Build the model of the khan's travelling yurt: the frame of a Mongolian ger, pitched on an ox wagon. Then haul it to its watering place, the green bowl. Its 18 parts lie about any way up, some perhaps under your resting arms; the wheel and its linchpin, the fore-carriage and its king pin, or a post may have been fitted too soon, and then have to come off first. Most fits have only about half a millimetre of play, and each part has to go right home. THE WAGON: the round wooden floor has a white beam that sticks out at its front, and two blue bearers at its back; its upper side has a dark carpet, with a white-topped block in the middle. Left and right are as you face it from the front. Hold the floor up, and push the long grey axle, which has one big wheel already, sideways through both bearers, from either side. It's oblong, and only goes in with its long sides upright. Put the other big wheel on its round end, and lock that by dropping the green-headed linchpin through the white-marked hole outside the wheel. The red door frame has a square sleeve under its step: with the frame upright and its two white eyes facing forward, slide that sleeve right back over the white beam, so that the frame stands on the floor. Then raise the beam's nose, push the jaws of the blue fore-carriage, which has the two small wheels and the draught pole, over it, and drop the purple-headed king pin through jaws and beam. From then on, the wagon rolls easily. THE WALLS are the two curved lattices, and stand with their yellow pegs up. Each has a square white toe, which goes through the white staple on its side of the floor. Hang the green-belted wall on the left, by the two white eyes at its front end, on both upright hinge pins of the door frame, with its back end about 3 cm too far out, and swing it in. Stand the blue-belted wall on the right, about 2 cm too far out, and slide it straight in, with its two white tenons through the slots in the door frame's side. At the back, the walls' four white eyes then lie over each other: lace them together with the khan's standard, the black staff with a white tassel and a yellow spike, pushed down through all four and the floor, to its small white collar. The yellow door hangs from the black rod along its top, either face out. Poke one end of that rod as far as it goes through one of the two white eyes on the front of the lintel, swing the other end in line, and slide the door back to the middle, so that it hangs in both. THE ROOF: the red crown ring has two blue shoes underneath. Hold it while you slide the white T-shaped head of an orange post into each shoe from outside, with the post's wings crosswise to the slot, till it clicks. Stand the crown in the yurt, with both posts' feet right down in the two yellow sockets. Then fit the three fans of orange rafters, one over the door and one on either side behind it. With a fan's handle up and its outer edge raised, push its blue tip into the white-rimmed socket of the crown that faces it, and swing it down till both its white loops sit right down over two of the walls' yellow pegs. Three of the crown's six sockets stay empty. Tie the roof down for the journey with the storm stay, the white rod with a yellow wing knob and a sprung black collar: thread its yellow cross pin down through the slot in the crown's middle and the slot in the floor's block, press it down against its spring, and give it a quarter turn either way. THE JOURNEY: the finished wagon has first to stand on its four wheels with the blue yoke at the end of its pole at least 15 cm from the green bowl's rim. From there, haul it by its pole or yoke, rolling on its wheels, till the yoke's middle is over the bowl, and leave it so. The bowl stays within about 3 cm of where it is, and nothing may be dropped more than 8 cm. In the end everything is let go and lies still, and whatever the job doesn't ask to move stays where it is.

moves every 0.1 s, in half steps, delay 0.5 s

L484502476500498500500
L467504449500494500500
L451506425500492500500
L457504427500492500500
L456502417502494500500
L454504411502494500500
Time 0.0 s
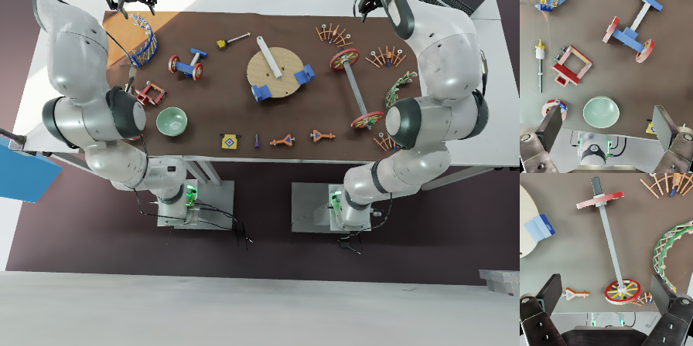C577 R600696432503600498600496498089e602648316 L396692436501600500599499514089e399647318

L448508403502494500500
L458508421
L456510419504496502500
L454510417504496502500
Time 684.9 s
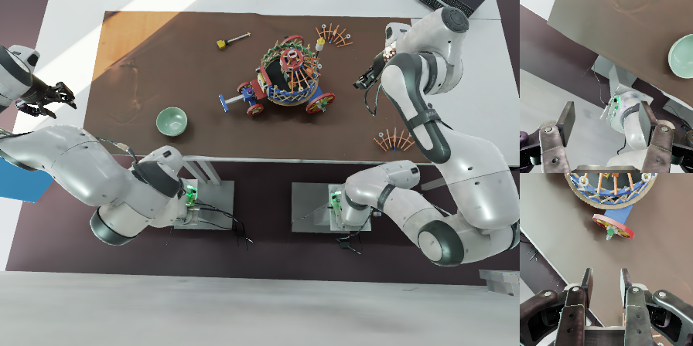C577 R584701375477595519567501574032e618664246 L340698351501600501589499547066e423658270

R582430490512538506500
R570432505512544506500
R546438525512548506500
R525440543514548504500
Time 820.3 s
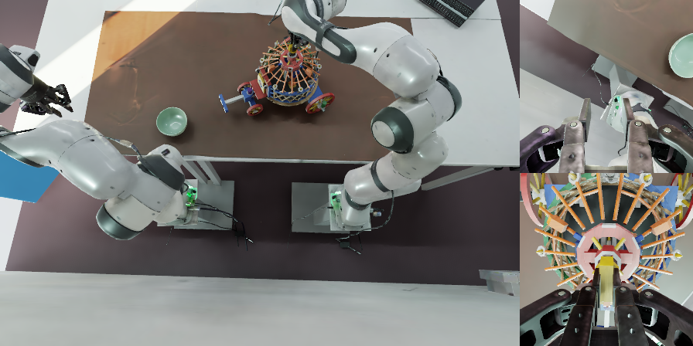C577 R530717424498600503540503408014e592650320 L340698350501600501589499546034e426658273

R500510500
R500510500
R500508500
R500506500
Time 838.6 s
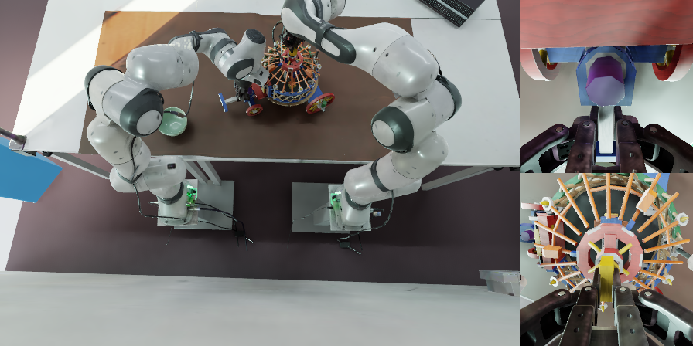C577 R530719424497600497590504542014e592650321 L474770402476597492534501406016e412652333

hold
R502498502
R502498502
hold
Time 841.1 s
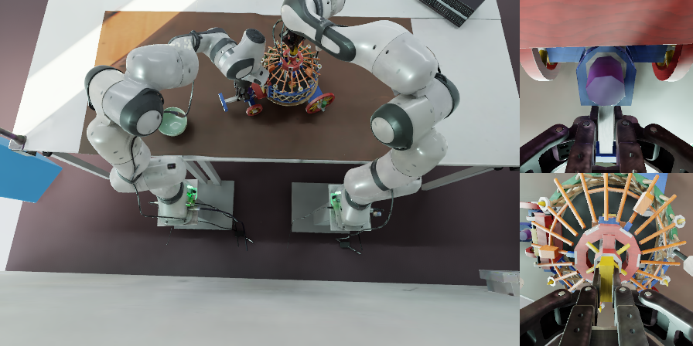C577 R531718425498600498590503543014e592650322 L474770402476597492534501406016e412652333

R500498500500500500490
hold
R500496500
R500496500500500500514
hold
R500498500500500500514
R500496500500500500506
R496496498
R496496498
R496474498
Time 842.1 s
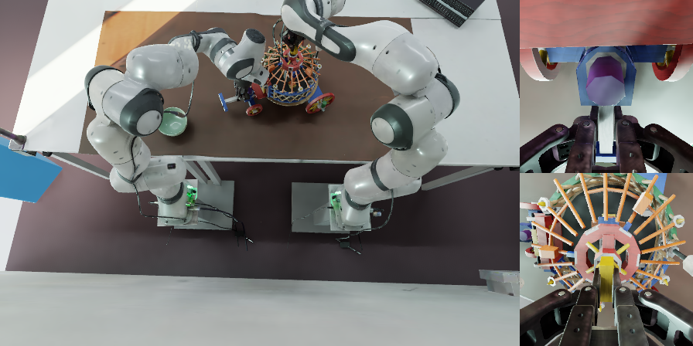C577 R531718425498600498590503543022e592650322 L474770402476597492534501406016e412652333

R498454500
R500428500
R500408502
R500428504
R498454506
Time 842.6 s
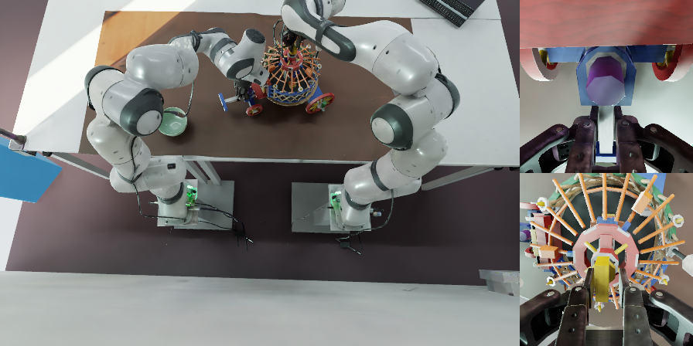C577 R531718425498600498590503543028e592650322 L474770402476597492535501406016e412652333

R498482506
R498496506
R498500506
R498500506
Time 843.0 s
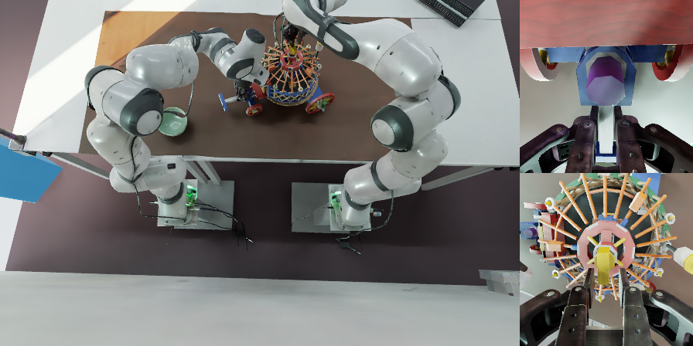C577 R531707424498600500590502543028e592650321 L474770402476597492535501406016e412652333

R496498508
R496500510
R494500510
R496502508
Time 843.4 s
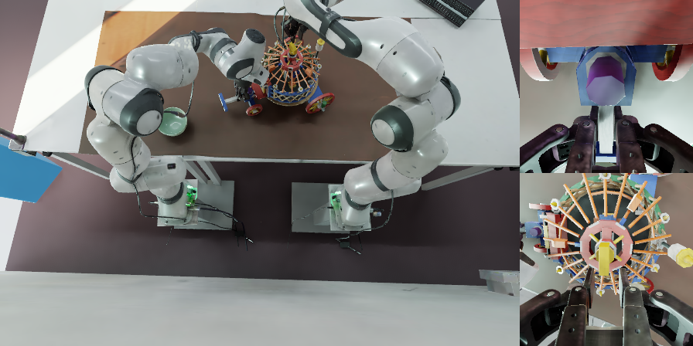C577 R531706424498600499590502543028e592650321 L474770402476597492535501406016e412652333

R498502504
hold
R504498498
R504498498
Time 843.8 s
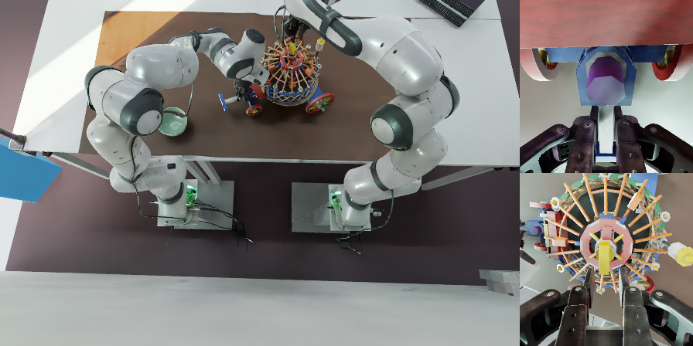C577 R531705425498600498590503543028e591651323 L474770402476597492535500406016e412652333

R504498498
R504498498
R504498496
R504498496
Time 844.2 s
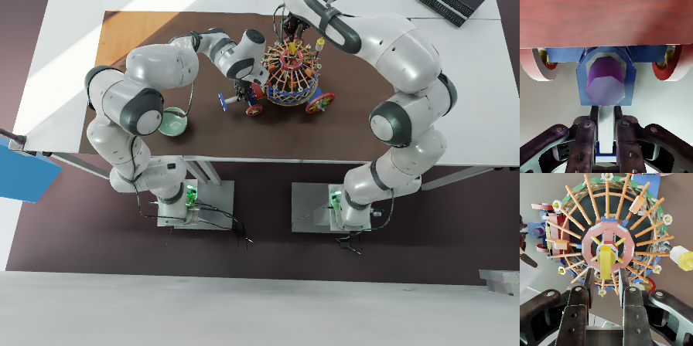C577 R530706425497600498590504543028e591651324 L474770402476597492535500406016e412652333

R502498496 L500502500500500500514
R502498496 L500502500500500500508
R502498496 L500502500500500500508
R502498496
R502500496
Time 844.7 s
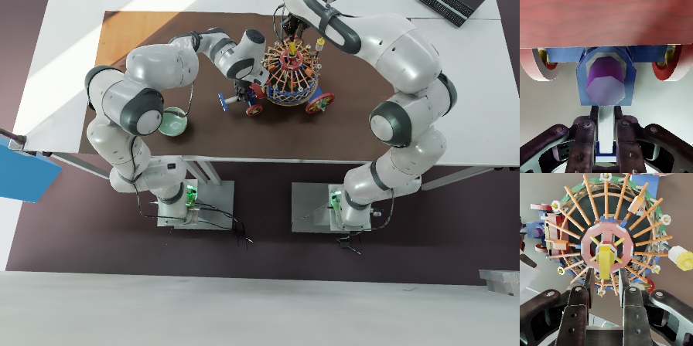C577 R530706426498600498590503543028e591651324 L474770402476597492535500406016e412652333

hold
hold
R502504498
R502504498
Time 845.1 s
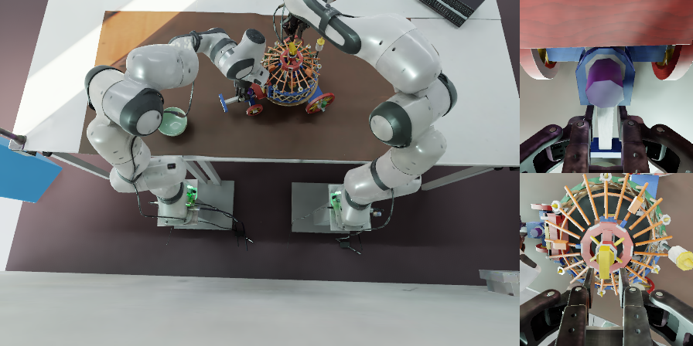C577 R531706425498600498590503543028e591651324 L474770402476597492535501406023e412652333

R502504498
R502504498
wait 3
R530494505500506500500
R560490509500512498500
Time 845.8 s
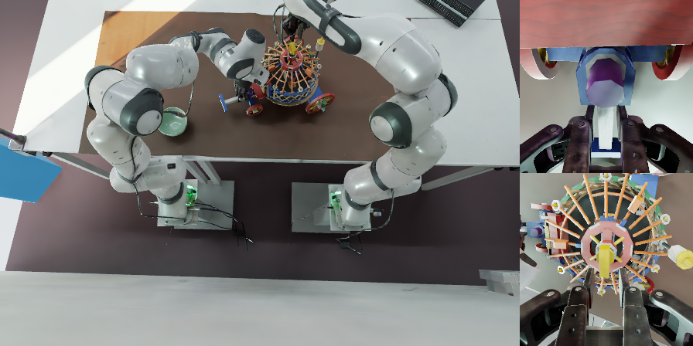C577 R531706425498600498590503543028e591651324 L474770402476597492535501406023e412652333

R586488512500516498500
R574490507500514498500
R576488504500514500500
R578488502500514500500
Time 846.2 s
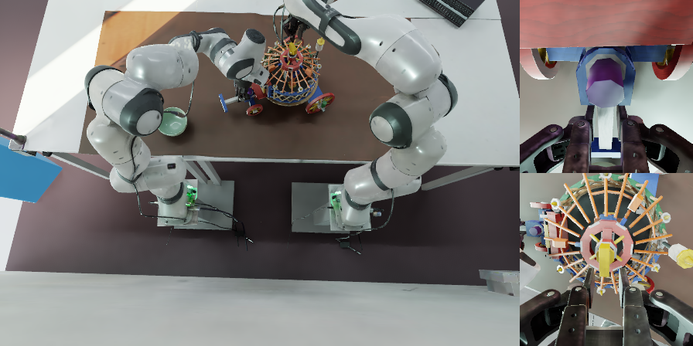C577 R532705425498600498591502542028e592651323 L474770402476597492535501406023e412652333

R586488502498516500500
R568490499498512502500
R568490499498512502500
R570490499498512502500
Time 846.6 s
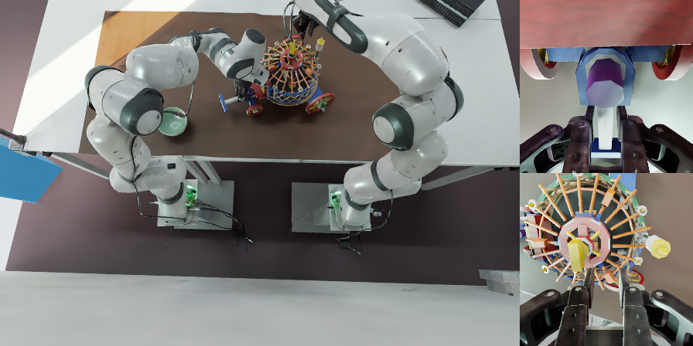C577 R544704427500600499594500534028e594650320 L474770402476597491535500406023e412652333

R582488502498514502500
R564490501498510502500
R568488501498510504500
R572488501498510502500
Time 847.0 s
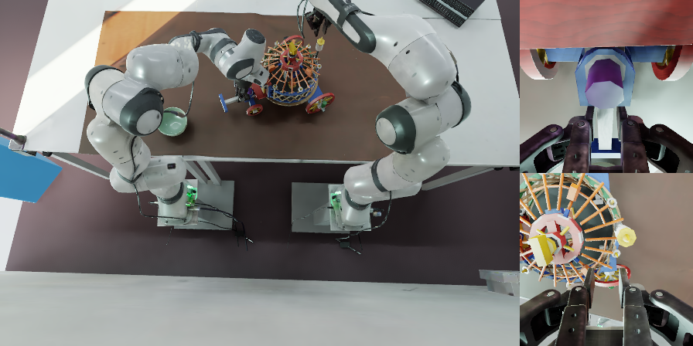C577 R555702428502600500596498527028e595649318 L474770402476597491535500406023e412652334

R584488504498512502500
R566490501498508502500
R568490503498508502500
R572488503498510502500
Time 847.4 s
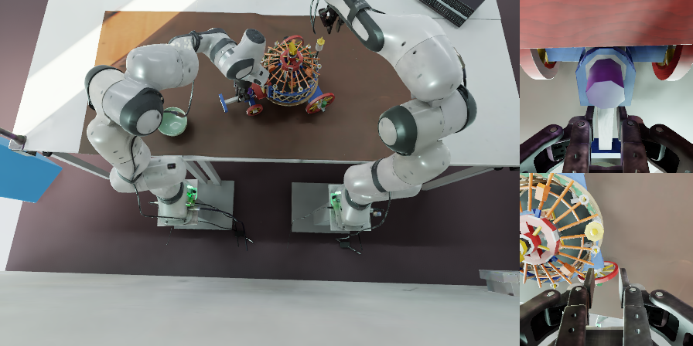C577 R566701429503600500598497519028e597648316 L474770402476597491535500406023e412652334

R580486506498510502500
R568488505498508502500
R560488505498506500500
R550488505498504500500
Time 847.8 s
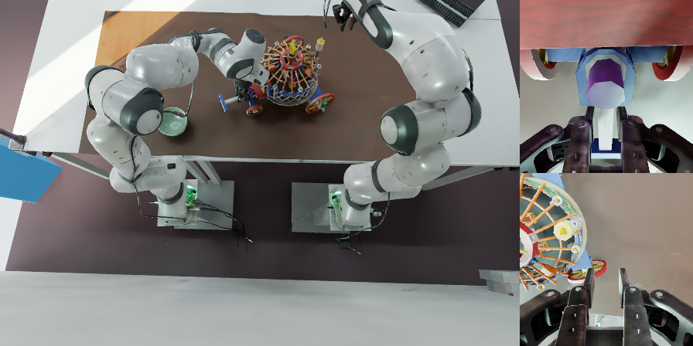C577 R577699430504600499599496510028e598648315 L474771402476597491535500406023e412652334

R546488507
R542486507500502500500
R536486509
R530486509
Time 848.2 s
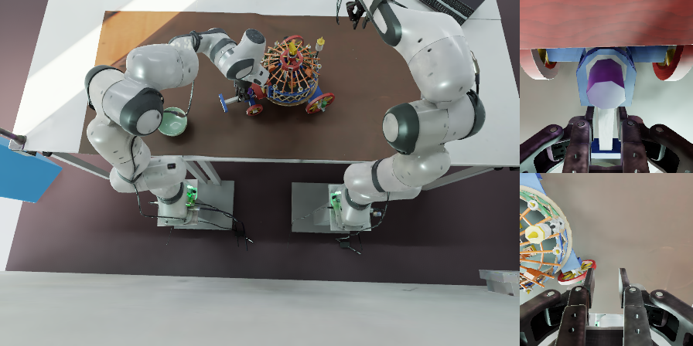C577 R589698431504600499600496502028e599647314 L474771402476597492535500406023e412652334

R526486509498498500500
R524488508
R524488510498498502500
R522488510
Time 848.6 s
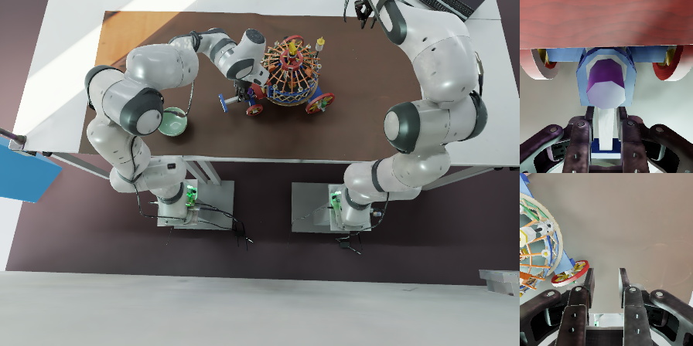C577 R594698431505600499600495498028e600647314 L474771402476597492535500406023e412652334

R518488512
R512490510
R506490510498494502500
R504492510498494502500
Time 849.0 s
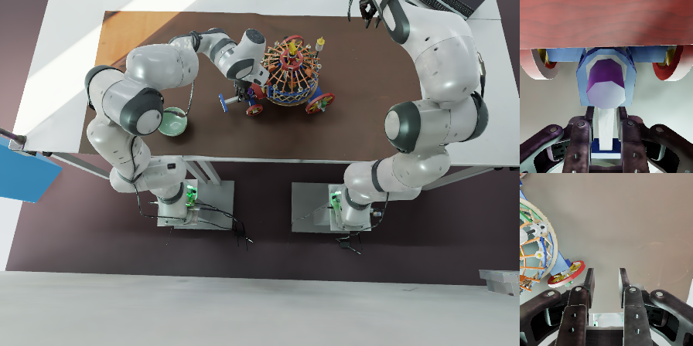C577 R598697431505600499600495496028e601647314 L474771402476597492535500406023e412652334

R504492510498494502500
R504492512498494502500
R502492512500494502500
R500496512
